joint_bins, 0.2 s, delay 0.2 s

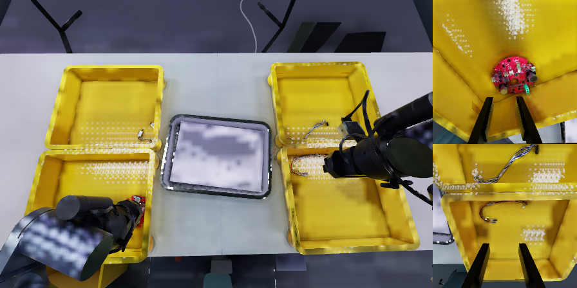R joints -13 -39 -4 -126 -40 109 -67, 236 -312 119, 0 -1 -100, 3 -100 1, 45. L joints 18 27 -8 -141 16 94 5, 93 253 55, -1 -1 -100, 90 -44 0, 33. Camera 153 25 619, 29 -2 -96, 0 -100 2

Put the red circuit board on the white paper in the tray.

128 128 128 128 128 128 128 255 127 128 127 133 127 124 128 187
